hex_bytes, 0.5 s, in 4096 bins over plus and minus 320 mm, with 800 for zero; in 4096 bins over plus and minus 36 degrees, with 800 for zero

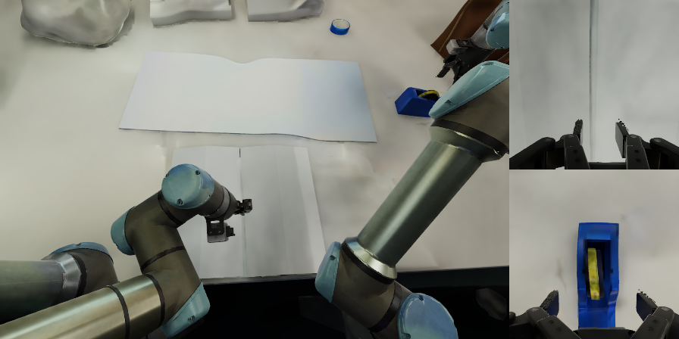R 712 611 677, 0 100 0, 8 0 100, 88. L -40 661 207, 21 97 16, -97 22 -6, 41. Camera 743, 2 89 46, 100 -3 0

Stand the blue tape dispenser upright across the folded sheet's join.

80680180380080080000074F8867A57ED7DA80D8AC
